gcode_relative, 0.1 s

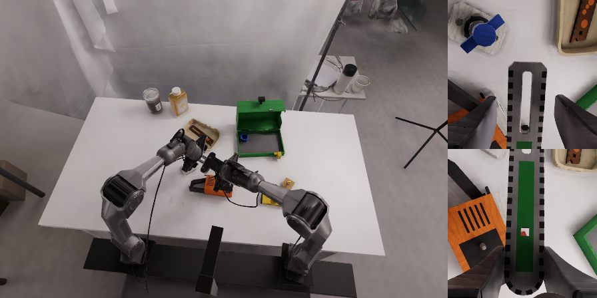R 292 -8 136, 43 16 -89, 82 -47 32, 32. L 356 98 133, 30 -13 -95, 83 -45 32, 48. Camera -150 -30 1059, 51 2 -86, 6 -100 1

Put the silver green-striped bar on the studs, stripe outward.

T1 G91 G1 X0.0 Y-0.4 Z-0.1 A0.0 B0.0 C0.0 S0.0
T2 G91 G1 X-2.9 Y0.8 Z9.2 A0.0 B0.0 C0.0 S48.6
